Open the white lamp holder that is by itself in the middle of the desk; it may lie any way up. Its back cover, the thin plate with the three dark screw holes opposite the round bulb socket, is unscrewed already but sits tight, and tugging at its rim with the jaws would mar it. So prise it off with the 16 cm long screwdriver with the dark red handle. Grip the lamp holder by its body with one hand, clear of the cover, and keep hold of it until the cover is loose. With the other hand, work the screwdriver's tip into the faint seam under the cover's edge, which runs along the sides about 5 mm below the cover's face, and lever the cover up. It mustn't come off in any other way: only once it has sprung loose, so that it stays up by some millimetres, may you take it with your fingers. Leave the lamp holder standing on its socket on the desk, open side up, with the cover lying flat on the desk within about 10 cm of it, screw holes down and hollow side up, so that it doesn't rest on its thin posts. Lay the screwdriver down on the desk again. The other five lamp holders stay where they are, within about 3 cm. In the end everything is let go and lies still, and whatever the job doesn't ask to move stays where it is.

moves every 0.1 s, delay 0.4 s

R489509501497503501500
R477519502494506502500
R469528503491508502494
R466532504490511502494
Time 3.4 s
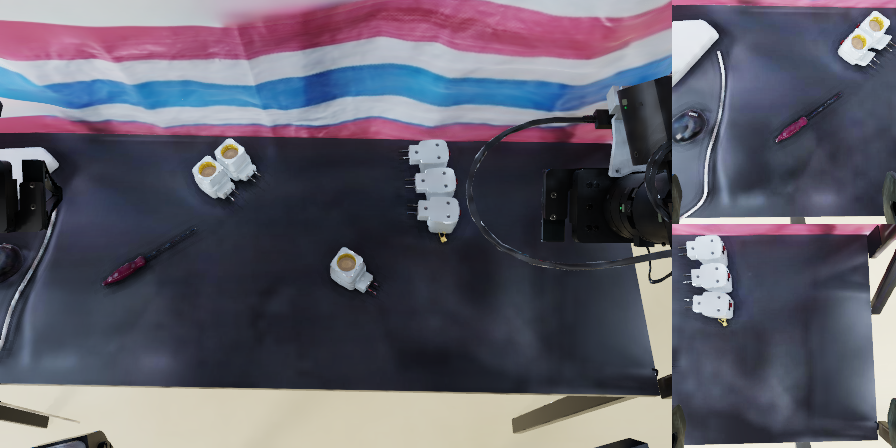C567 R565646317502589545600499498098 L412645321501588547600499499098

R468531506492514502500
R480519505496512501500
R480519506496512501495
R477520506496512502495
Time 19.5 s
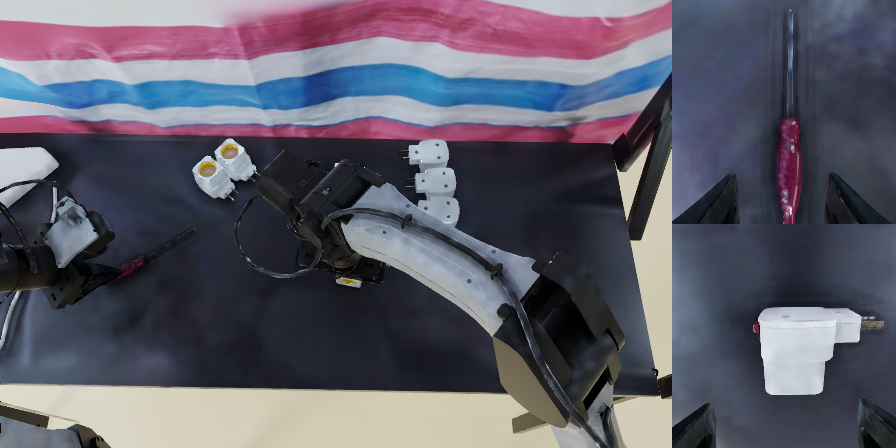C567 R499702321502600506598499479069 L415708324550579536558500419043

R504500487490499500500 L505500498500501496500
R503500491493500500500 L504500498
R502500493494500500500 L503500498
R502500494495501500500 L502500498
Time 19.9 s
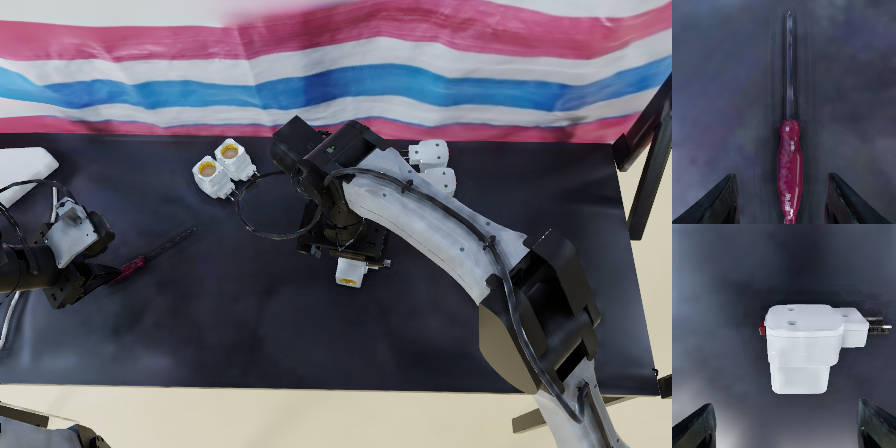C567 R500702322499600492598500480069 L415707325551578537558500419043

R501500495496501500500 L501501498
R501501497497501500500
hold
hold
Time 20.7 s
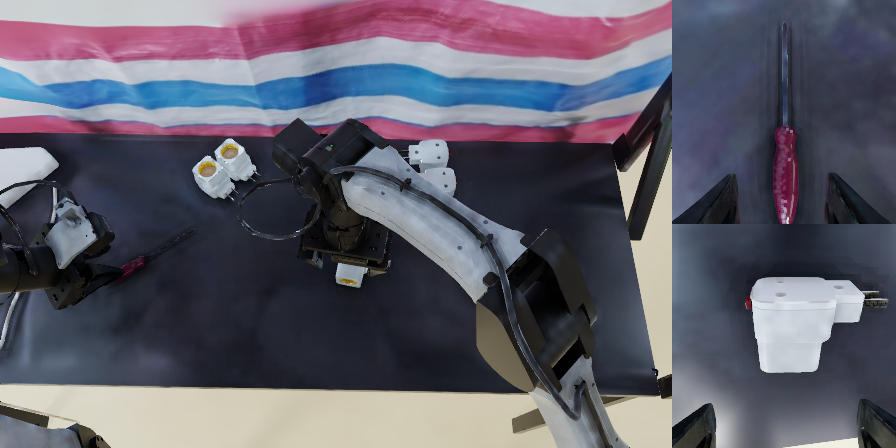C567 R500702319499599485598498480069 L416707324553576537557499418043

hold
hold
R501505501497500501500 L502503502503499497500
R502510501494501501500 L504506503505499493500
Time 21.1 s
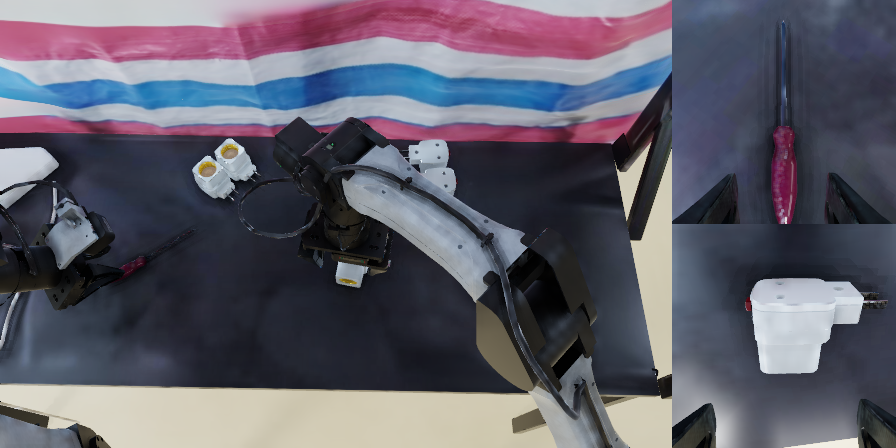C567 R500702320499599486598498480069 L416707324553577536557499418043

R503517501491501502493 L508510506509499488500
R503520500489501502493 L509510511514500485500
R501519497490500502494 L510508514517500484495
R499515496492499503500 L508505516519500485495
R498508495494499503500 L505499516517500489500
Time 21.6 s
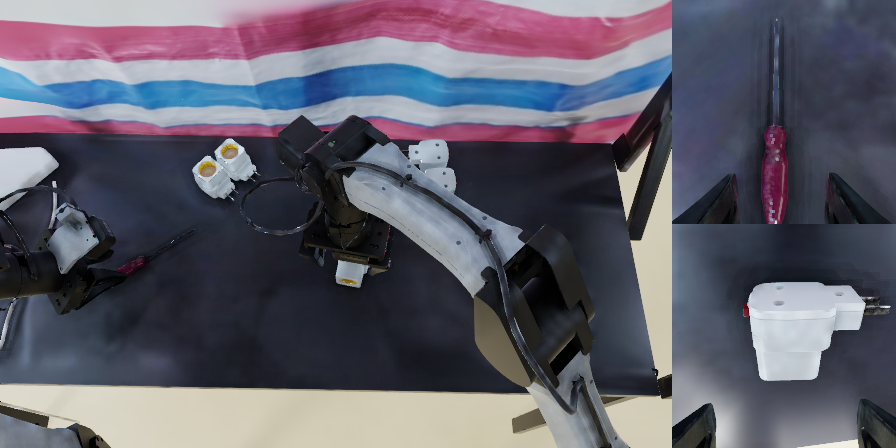C567 R501704321498598482598498478066 L417710323557573537558495419043

R497507496495498503500 L502498515514501494500
R498508496496499502500 L500497513510501498500
R498510497496499502500 L500501509507501500500
R499508497496499502500 L500502506505500500500
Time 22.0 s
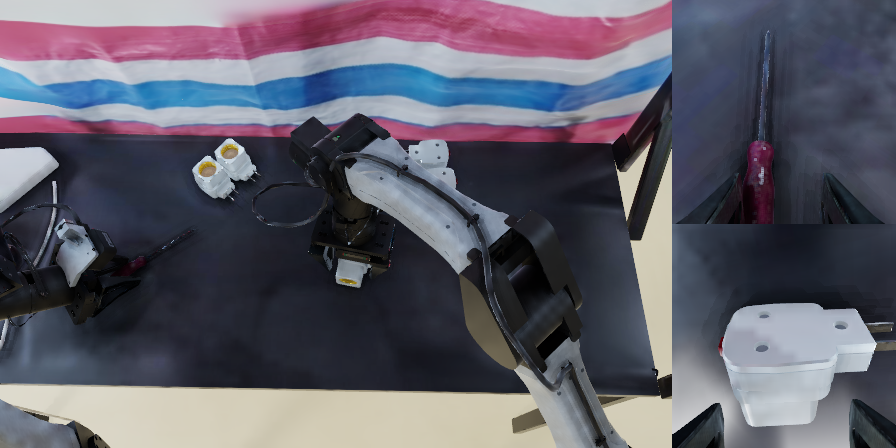C567 R502710321496596473597497477061 L420715324568559544559492420039

R499509498496499502500 L501504505504500500500
R499510498496499501500 L500505505504500500500
R498509498497499501500 L500504505503500500500
R498505498 L500501505
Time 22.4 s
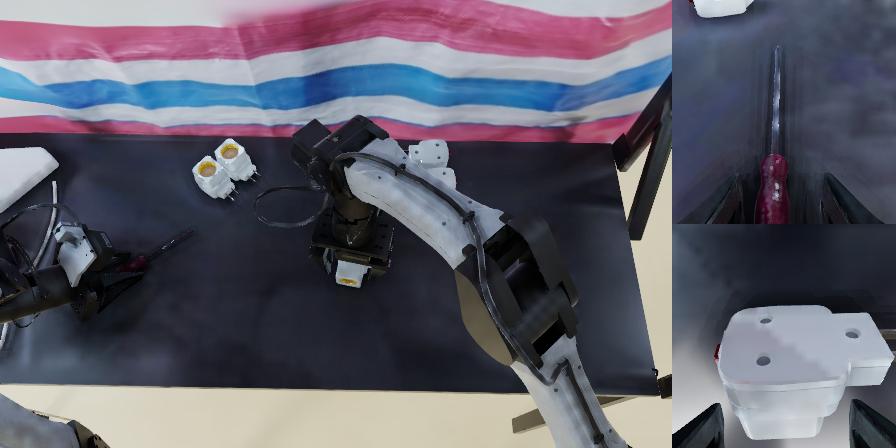C567 R501712320495595470597498477061 L420716326569555547559496419039

R498500499 L500499504
R498499499 L500498504
R498499499 L501498504
R498499499 L501498503
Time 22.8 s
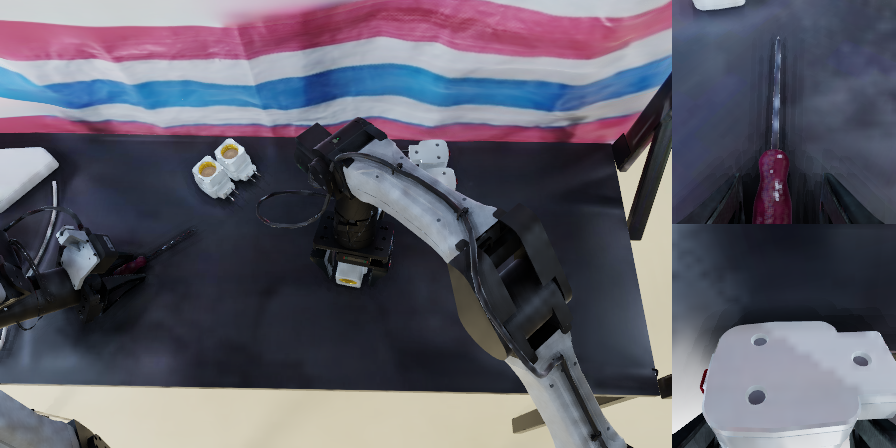C567 R502715320496594466597497477061 L420718326569555548559497419039

L501498503
L501499502
hold
hold
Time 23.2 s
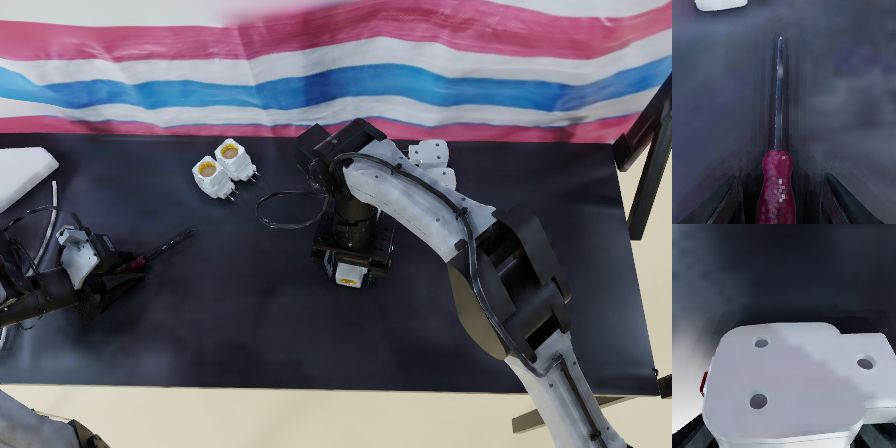C567 R501715320495594466597497478061 L420718326568554549559498419039

hold
hold
R501499499500500500460 L500500499500501500462
R500499499500500500460 L500500499500501500462
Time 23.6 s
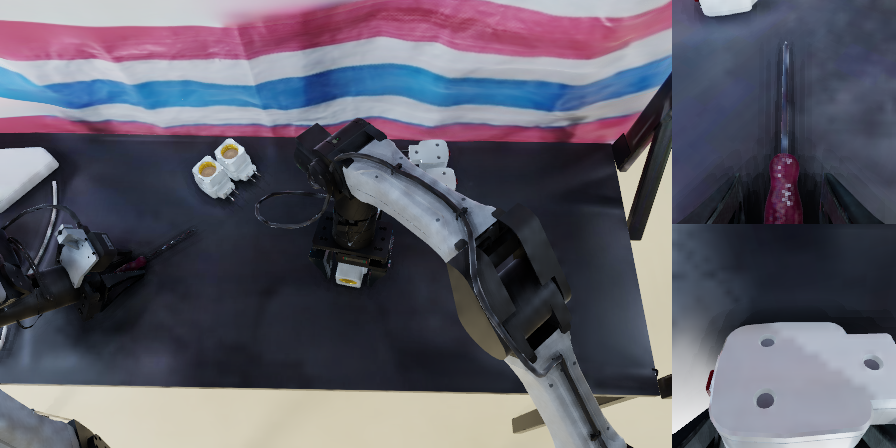C567 R501715320494594466598498478061 L420717327569553550559499419039

R500499499500500500460 L500500499500501500485
R501499499500500500460 L500499500500501500485
R501499499500500500460 L500500500500500500485
hold
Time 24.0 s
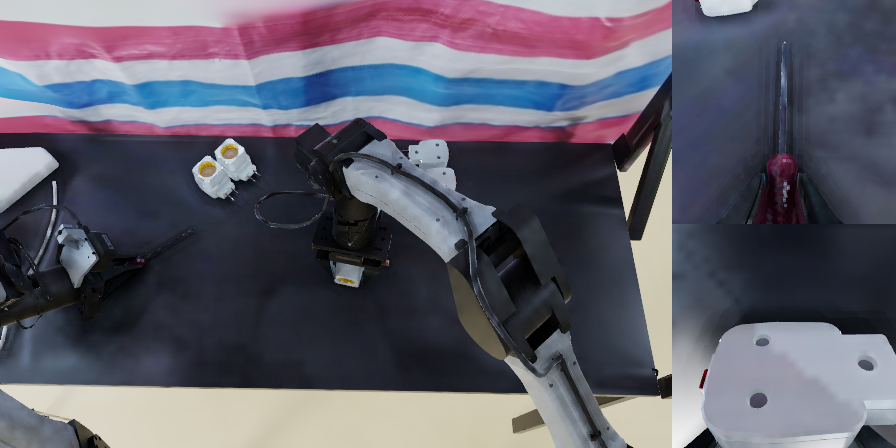C567 R501715320494594466598498478042 L420718327569553549559498419016

hold
hold
hold
R501491500505500499490 L499493501
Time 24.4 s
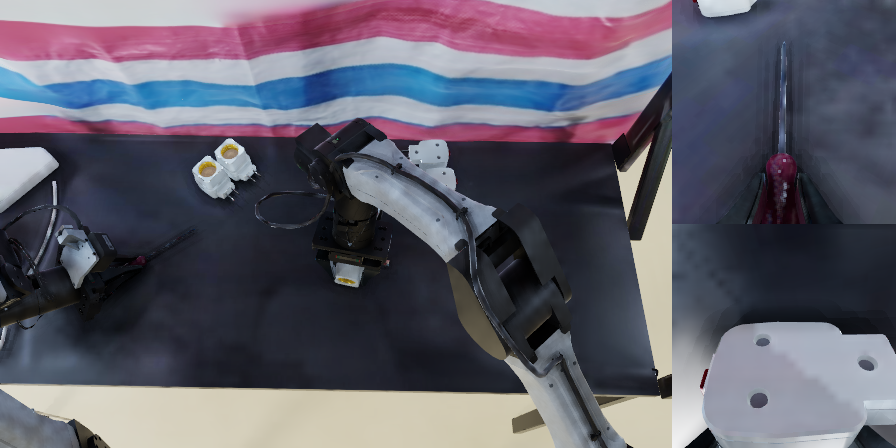C567 R501715320494594466598498478042 L420718327569553549559499419016

R501482500510500498490 L499486501
R500481502515496502490 L499476501
R497480506520491507490 L498466503
R493483508522487511490 L499461503503500502490
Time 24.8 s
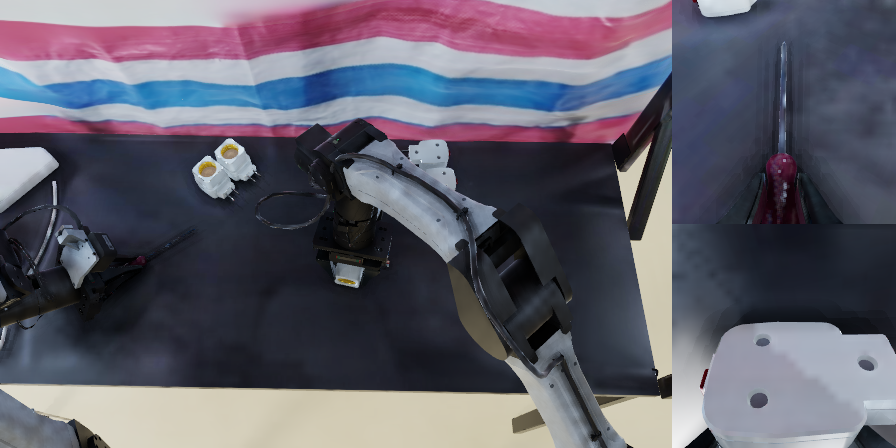C567 R501715319494594466598498478042 L420718327569553549559498419016

R491488512523484514490 L501462502
R489491515524483515490 L507469500501503501490
R488492515524482516490 L511475499500506500490
R485490516525481517490 L517480499500510500490
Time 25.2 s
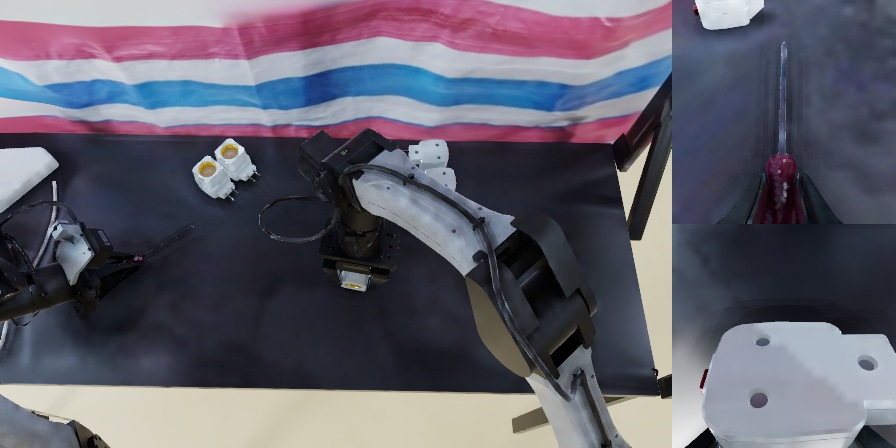C567 R504711316494597476599502484042 L420711327569553549559498419016

R483488517526480517490 L520483498501513501490
R482487518526480518490 L522485498501514501490
R482486518526480518490 L523487498501514500490
R482485518526481518490 L523489497501514500490
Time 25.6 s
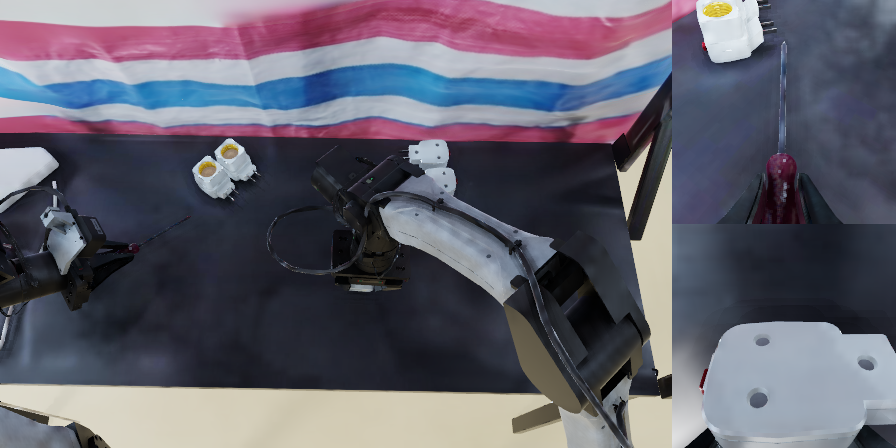C567 R506712315485598490599515501042 L423704327571553546555497417016

R481484518526481519490 L523491496500514500490
R481482519526481519490 L523491496500514500490
R480481520526481520490 L523490497500514500490
R479479519525480521490 L522490497500514500490
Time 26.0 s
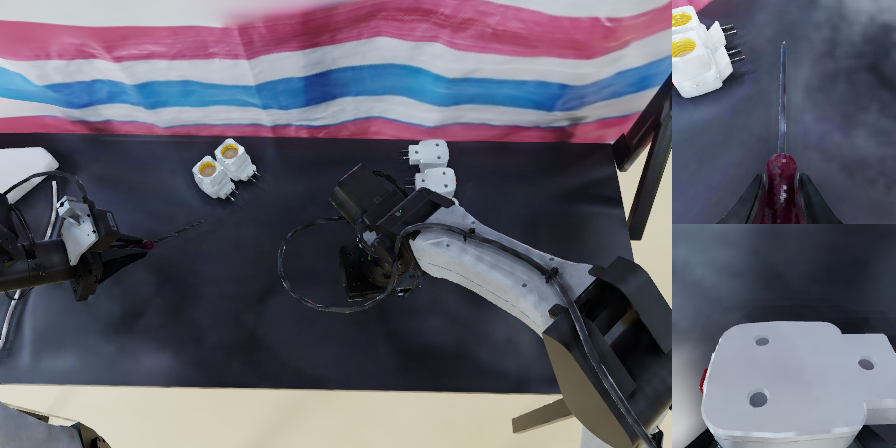C567 R506712315474596503594525522042 L430700327577553535542499409016

R480478519525480521490 L522491497500514499490
R480477519526480521490 L522491496500514500490
R479475518526480522490 L523492496500514500490
R479474517526480522490 L523491495500514500490
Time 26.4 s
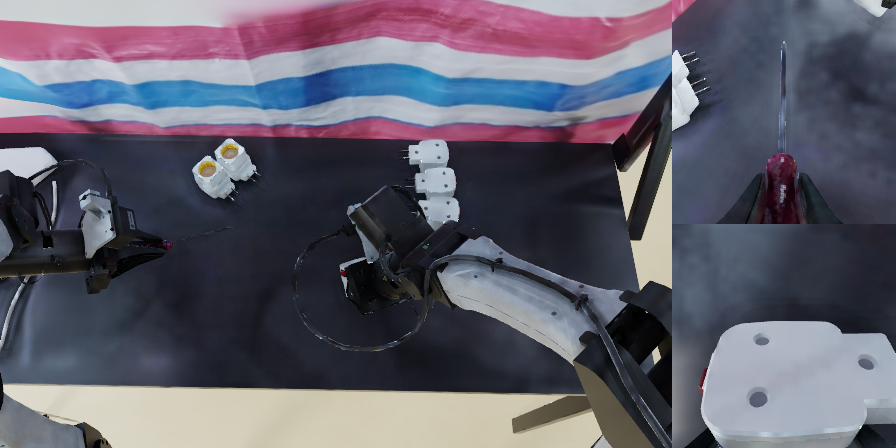C567 R506713314460591514585530544042 L437698327581553523528499404016

R479472517526480523490 L522491496500514500490
R479471516527480523490 L521491495499514500490
R480470515527479523490 L521492495499514500490
R480469515528479523490 L520493494499514500490
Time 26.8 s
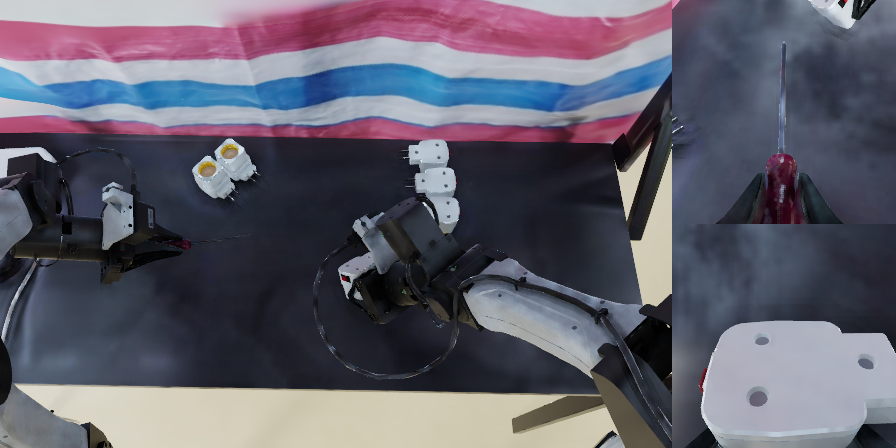C567 R506713315446582519571532563042 L444696326584553511513500401016

R480468514528479523490 L519494493498514500490
R481469512527479522490 L520494493498511501490
R483473510525480521490 L520495493498507501490
R485478508521484517490 L516496494498503501490
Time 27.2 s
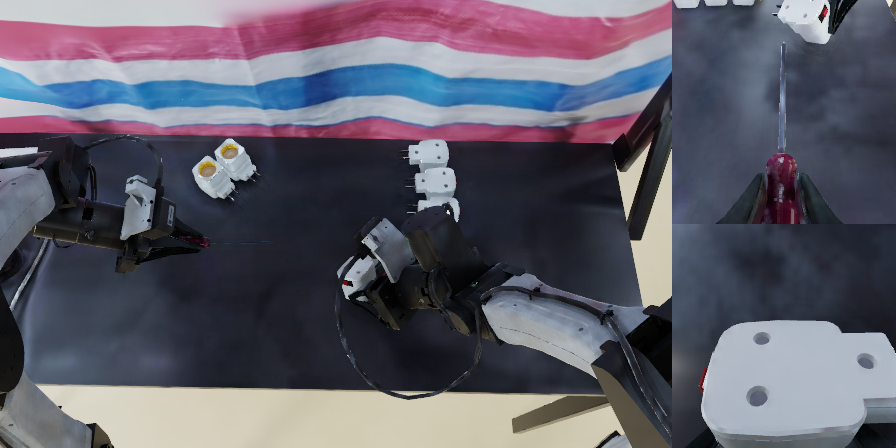C567 R505712315431569521554530579042 L451694326585552499498501400016

R487481507519485515490 L513496496
R488481506518486514490 L511496498
R490482507516487513490 L511496498
R491485505515489512490 L511495498
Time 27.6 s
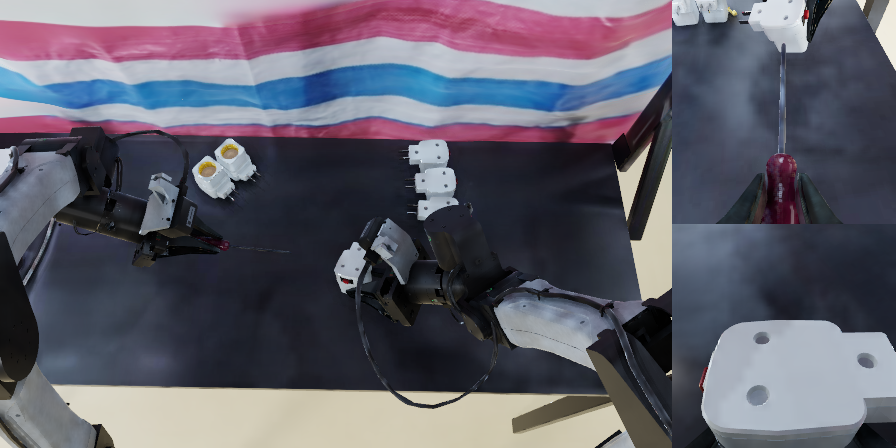C567 R503709317419554520536521591042 L458693325585552489488499401016

R491486504514489512490 L510493499
R492487504513490511490 L510492499
R493487504513490511490 L510492499
R494487504511492509490 L508492499
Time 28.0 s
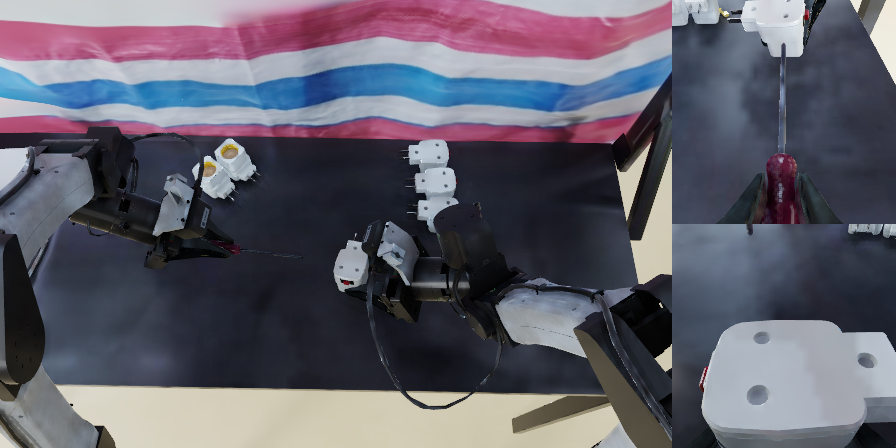C567 R502707318413545517525513596042 L461694324584552488488497401016

R494488504509494508490 L505492499
R494489504507496506490 L502492499
R495491504506497505490 L502492499
R496493504505498504490 L501492499
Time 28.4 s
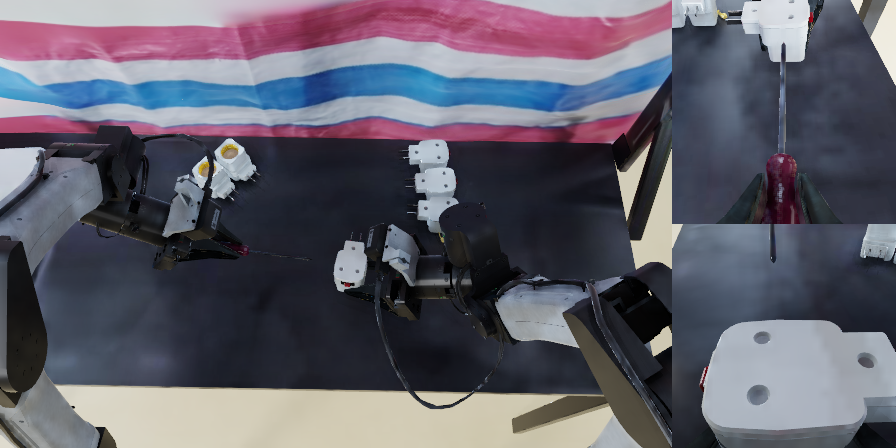C567 R502706317409539513517507598042 L464694324584553488488497401016

R496493504505498504490 L502492499
R496494504504498504490 L502493499
R497495504503499503490 L501495499
R498495504
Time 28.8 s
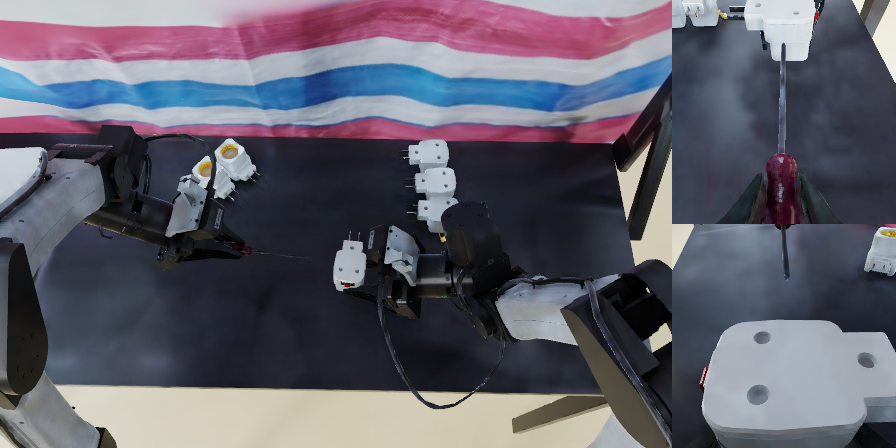C567 R501705317408537512515504599042 L464694324584553489489497401016

R498495503
R499497503
R499498502
R499498502
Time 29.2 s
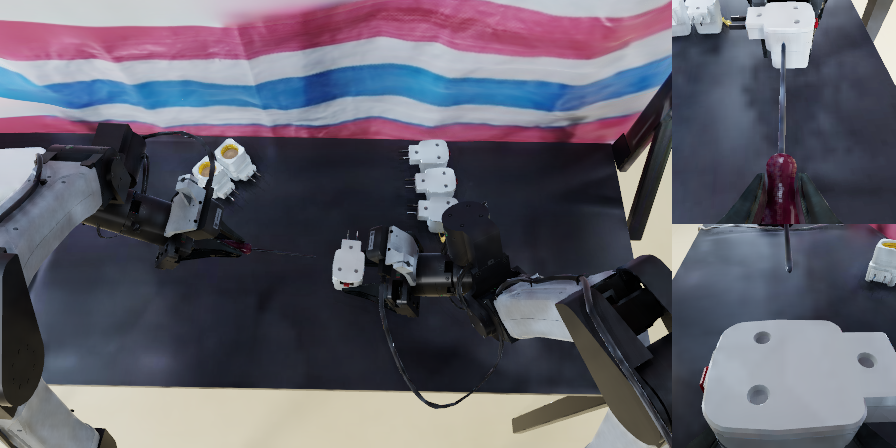C567 R501705318407534512513502599042 L464692324585553490489499401016

R499498502
hold
hold
hold
hold
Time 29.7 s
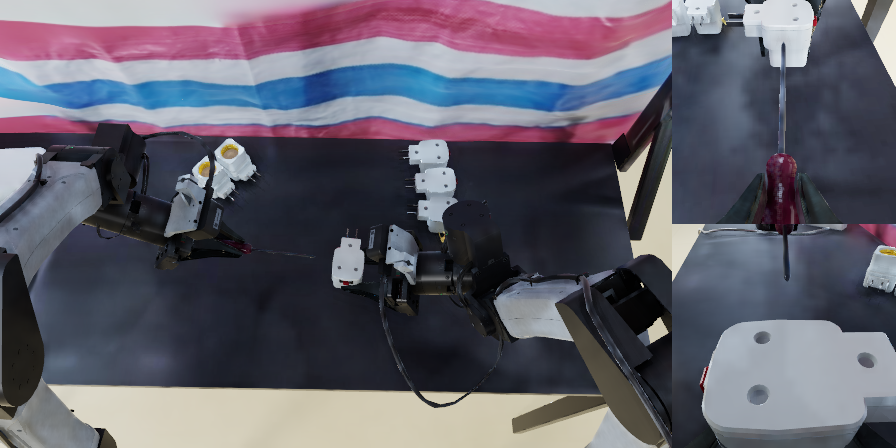C567 R500704318406533512513501599042 L464692324585552490489499401016

L504502501
L507504502
L508504503
L508504503
L508504504
L509505504
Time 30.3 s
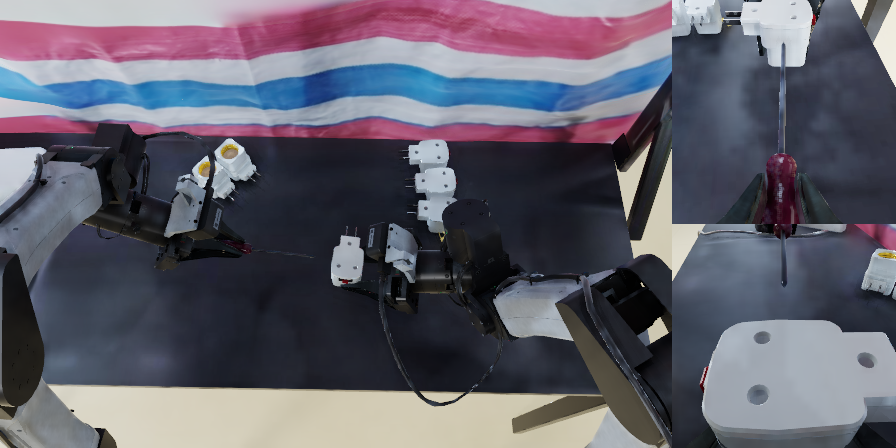C567 R500704319406533512513501599042 L465692324585553490489498401016

L507504504
L506503504
L505502503
L504502503
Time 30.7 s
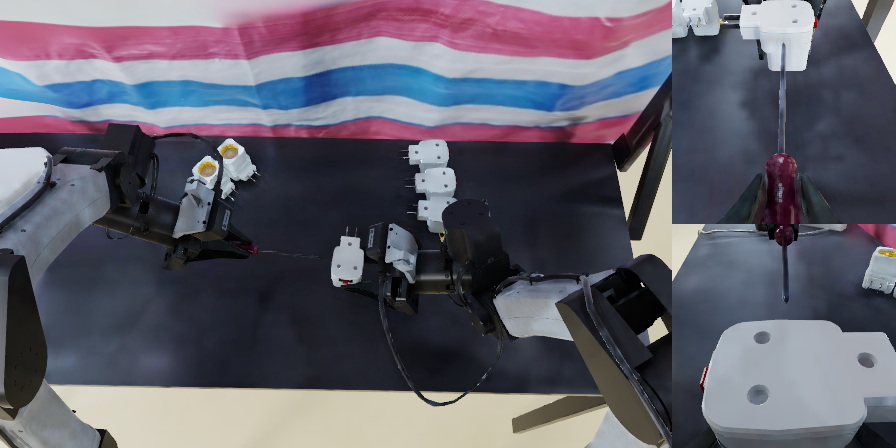C567 R500704318406533512513501599042 L467693324584553489489498401016

L503501502
L502500503
L501500502
L501500502
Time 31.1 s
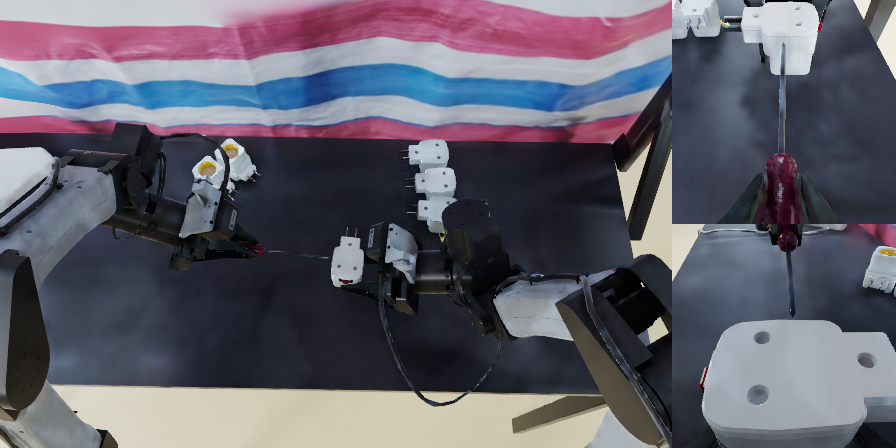C567 R500704318406533512513501599042 L469694324584553490489498401016

L501500502
L501500502
hold
hold
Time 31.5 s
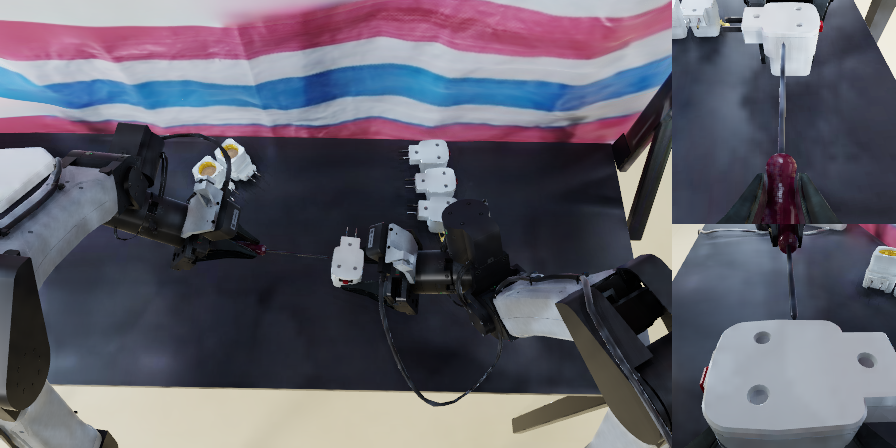C567 R500704318406533512513501599042 L469694324584553490489498401016

hold
hold
L500501500
L500501500
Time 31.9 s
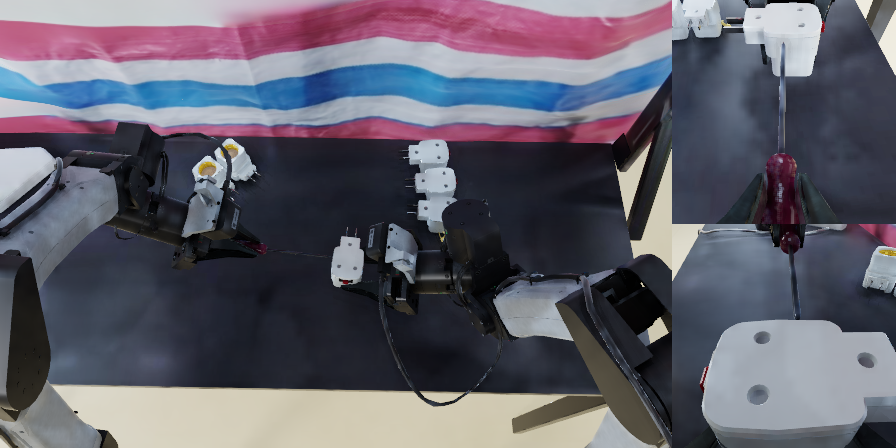C567 R500704318406533512513501599042 L469694324584553490489499401016

L500502500
L500502500
L500502500
L500502500
L500502499
L500502499
L500502499
L500502499
L500502499
L500502499
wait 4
L501501500
L502501500
L503501500
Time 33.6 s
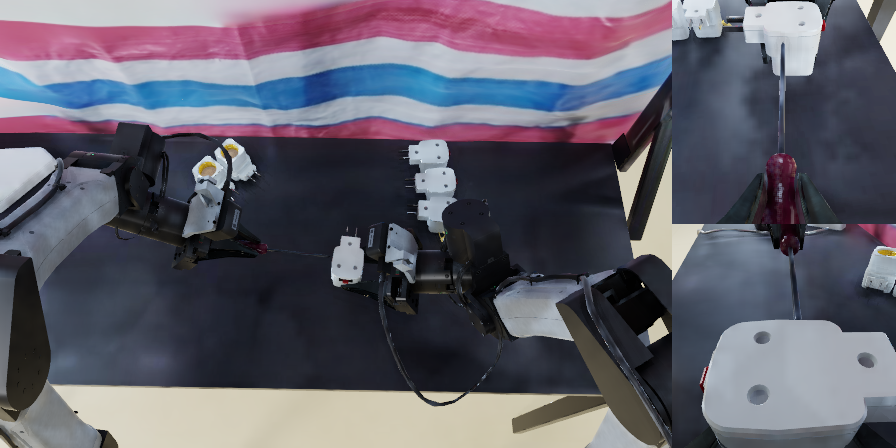C567 R500704319406533512513501599042 L469694324585553490489499401016

L504501500
L505501500
L506500500
L506500500
L506499500
L505499499
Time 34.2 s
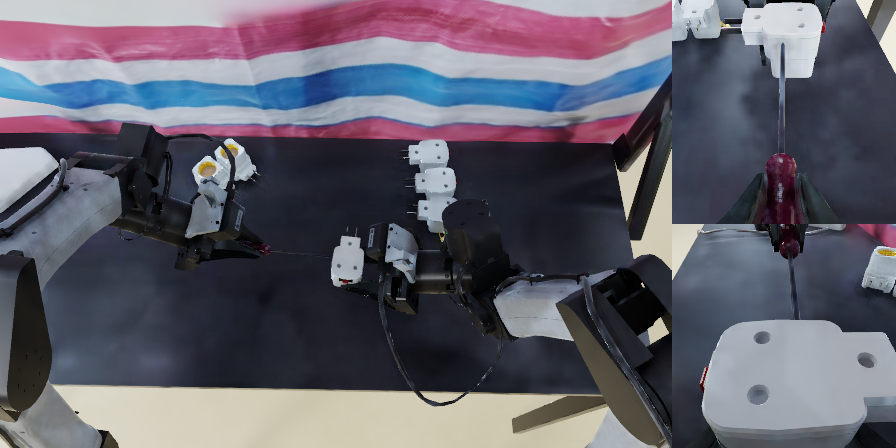C567 R500704319407533512514501599042 L470695324585552490489498401016

L503499499
R499498500 L503499498
R499498499 L502499498
R499498499 L502499499
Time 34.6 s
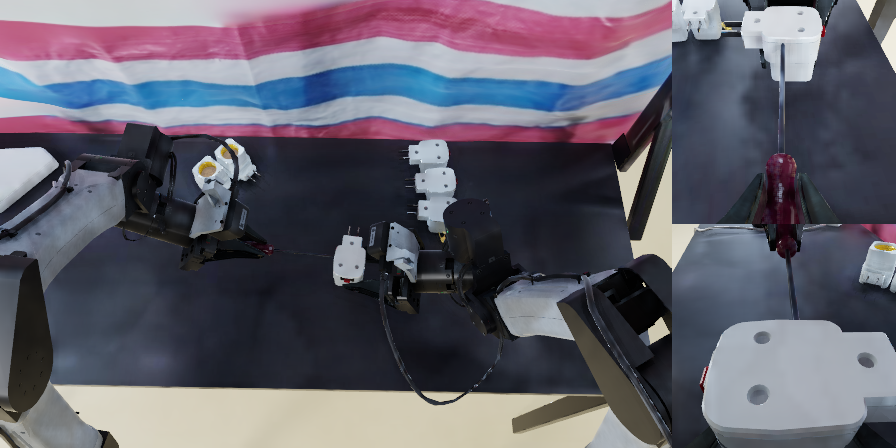C567 R501704319407534513515502599042 L471695324585552490490497401016

R499498499 L502499499
R499498499 L502499499
R499498499 L502499498
R498498499 L502500498501501500490
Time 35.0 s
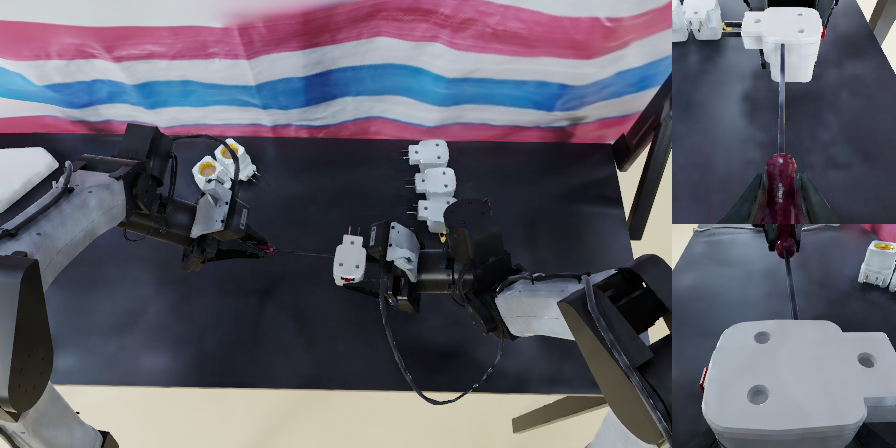C567 R501704319407534513515502599042 L472695324585552490490497401016

R498498499 L502501498501501499490
R498498499 L502503498501501496490
R498498499 L503504498500501494490
R498498499 L503505498500501493490
R498497500 L503505499499501492490
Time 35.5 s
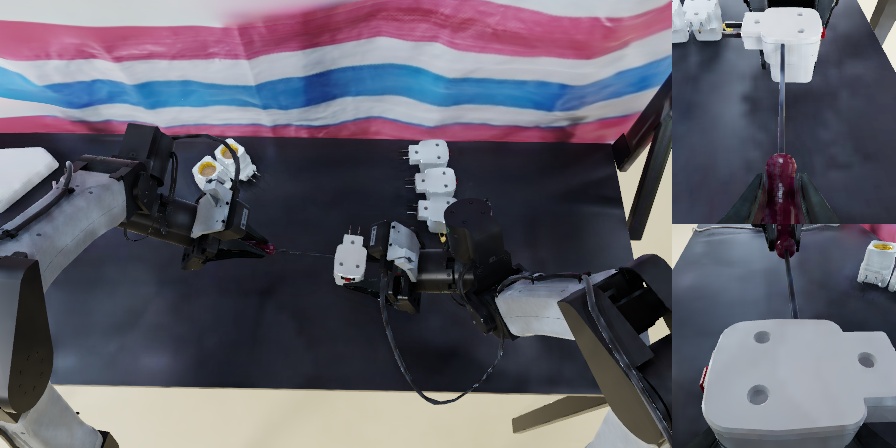C567 R501704319407534513515502599042 L472695324585552491490498401016

R498498499 L503505500499501492490
R498499499 L502505500498501492490
R498499499 L501502500498501493490
L499500501499500494490
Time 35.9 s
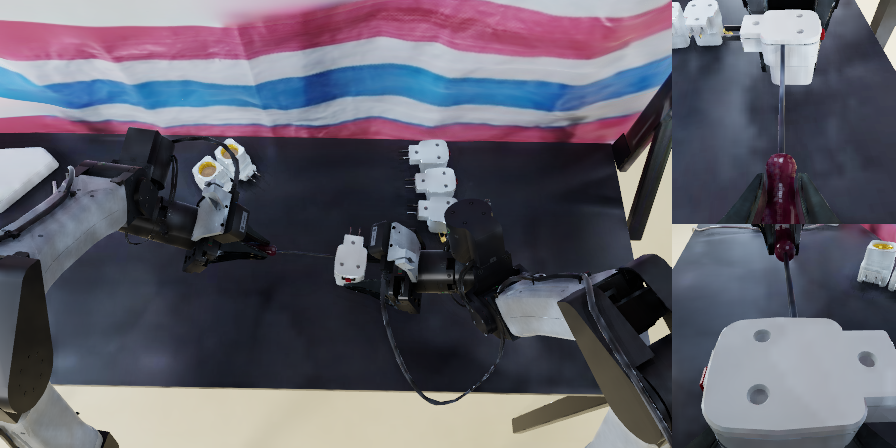C567 R501704319407534514515502599042 L473695324587548491490500401016

L498500502499500496490
R501502500 L497501502499499497490
R502503500 L496502503
R502504500 L496502503
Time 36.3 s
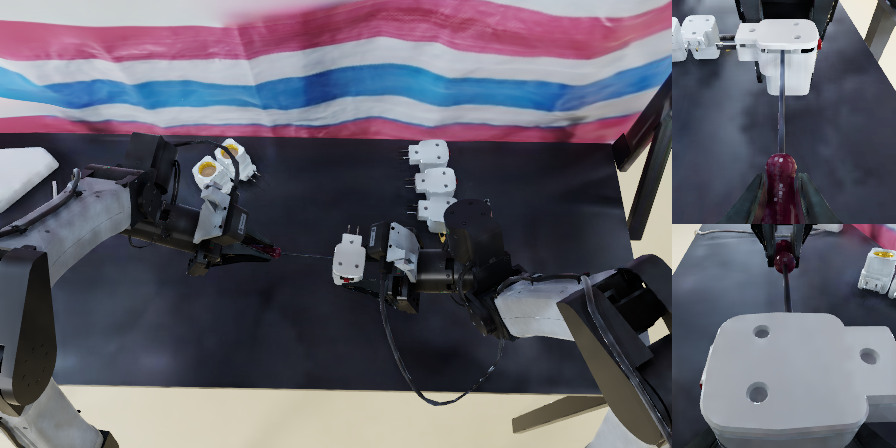C567 R500703319406532513514500599042 L474696323590543489488499401016

R502504500 L496502503
R502504500 L496502503
R502503500 L496502503
R502503500 L497501502
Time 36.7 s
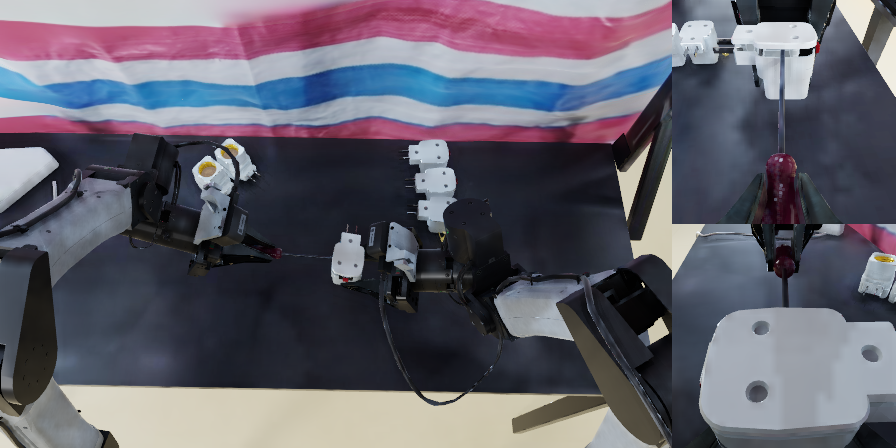C567 R500703319406532513514500599042 L474695323590542489488499401016

R501502500 L497500503
L498499503
L499499502
hold
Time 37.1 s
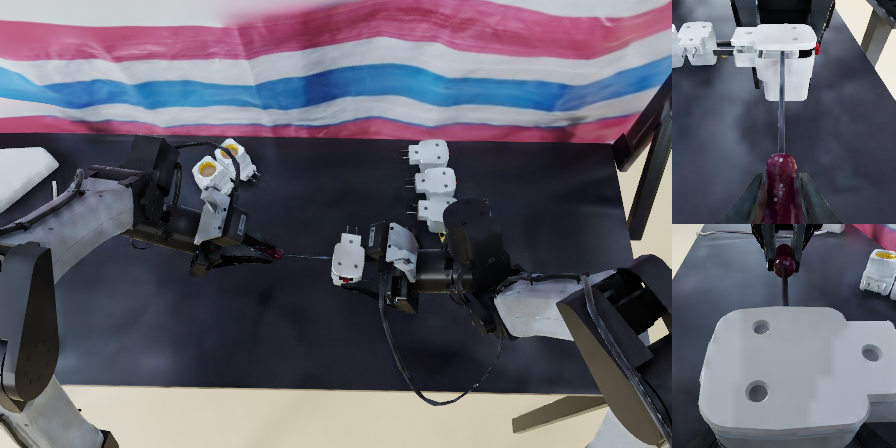C567 R500704319406533513514501599042 L474696323591541488488498401016

hold
L497500501
L494501501500500502490
L487499502501500504490
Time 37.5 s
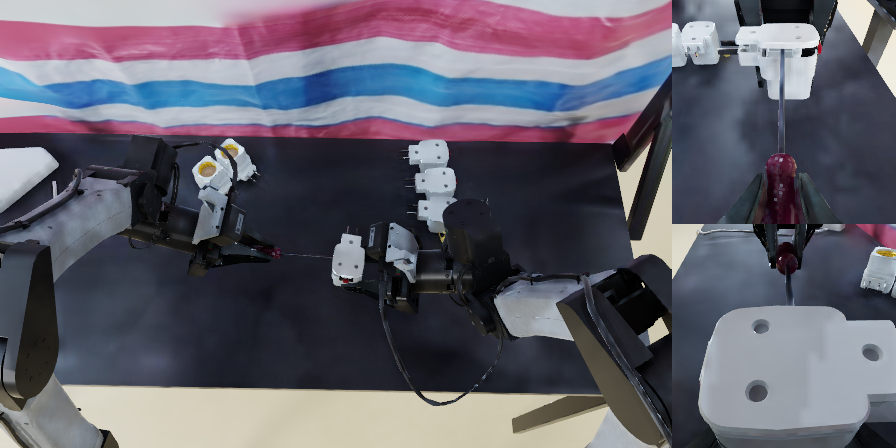C567 R500704319406533513514501599042 L474696323591540489488499401016

L481497502501500507490
L474497503501501508490
L469500501500501510490
L463506497498496509490
L458510493497490508490
L469510491497491506490
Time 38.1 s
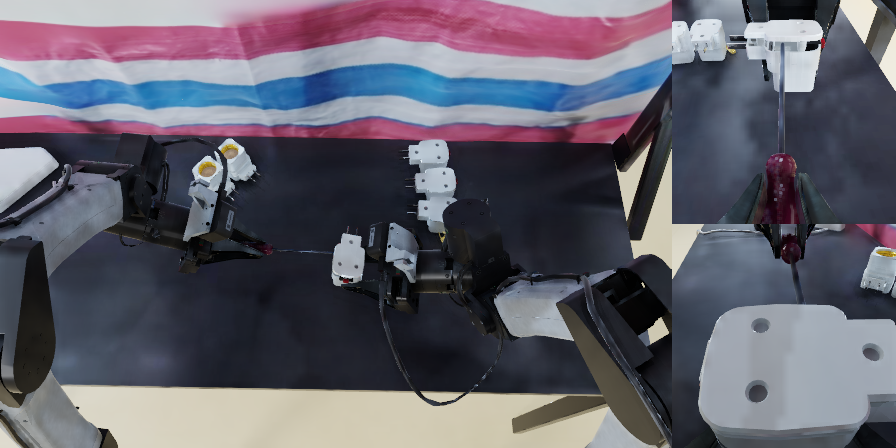C567 R500704319406533513514501599042 L469694326590542491490501401016

R500507500 L469508491498488506490
R501514501 L466504496501485506490
R500514501 L472502498502488506490
R501523500 L466504501501485506490
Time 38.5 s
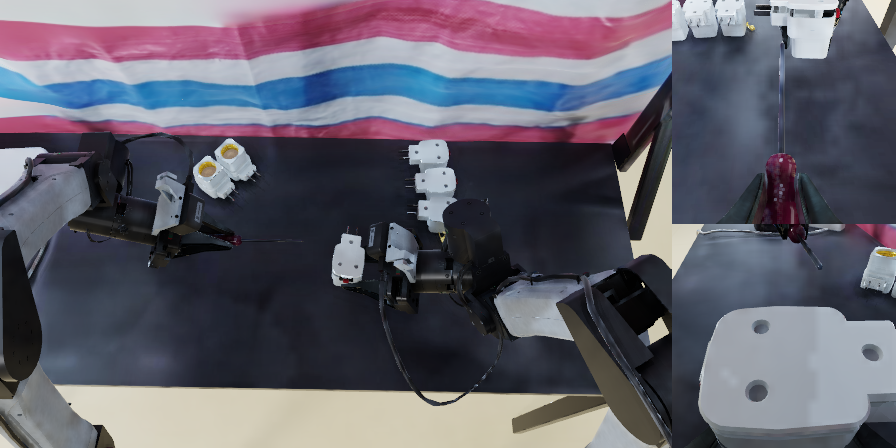C567 R500704319406533513514501599042 L456697327589545499501497400016

R500527499 L464506501501483507490
R501524499 L472506498500486506490
R501521498 L467505500500484507490
R501516498 L464506502500482507490
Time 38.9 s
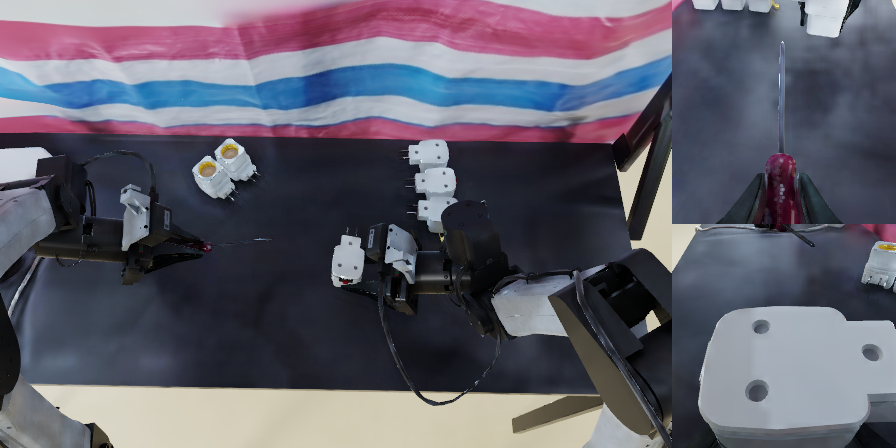C567 R500707319406533512514501599042 L447698327588546512515497401016

R501513498 L471506500500485506490
R502516497 L466507501499483506490
R502516497 L463507503500482506490
R502514497 L471506501500485506490
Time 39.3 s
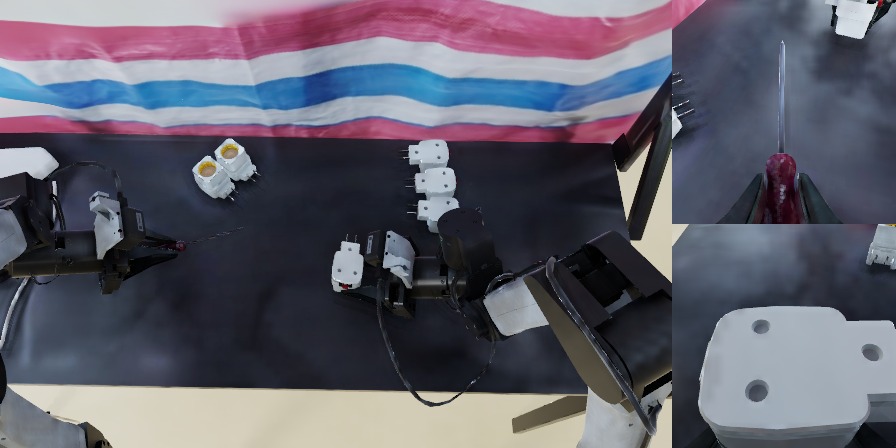C567 R500713319406533513514501599042 L437700326584547527532497405016

R502514496 L472510501500486506490
R502512497 L476514502500488506490
R502512497 L482522502499492506490
R502513496 L486528502499494506490
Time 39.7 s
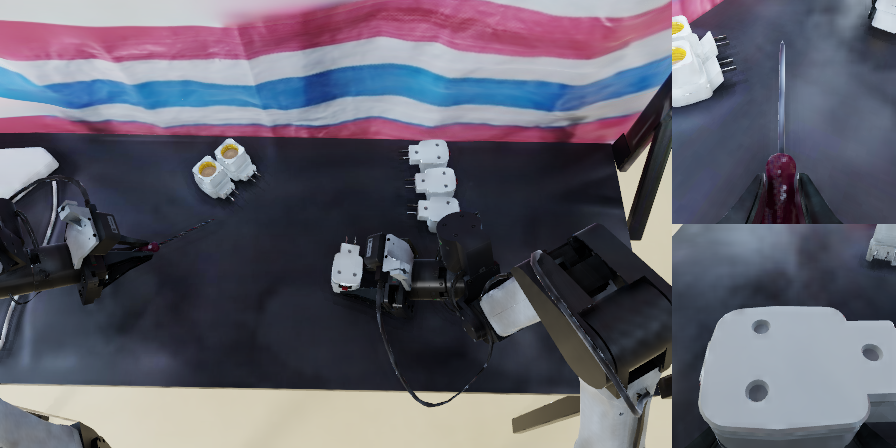C567 R500716320406533513514501599042 L427702326577549542550496413016

R502510496 L493529502499497505490
R502509497 L496528501499498505490
R503508497499500499521 L495522502499499505490
R502508496499500499521 L495519502500499505490
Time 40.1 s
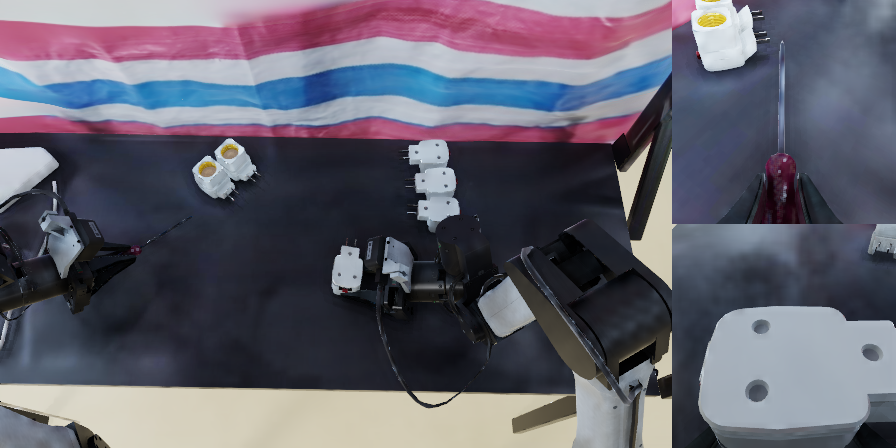C567 R500717320406533513514501599042 L422706327572549548557497418016

R502508496499500499519 L496516501499499505490
R502508496 L496515500499499505490
R510503496 L497513500499499504490
R517497495 L497512499498499504490
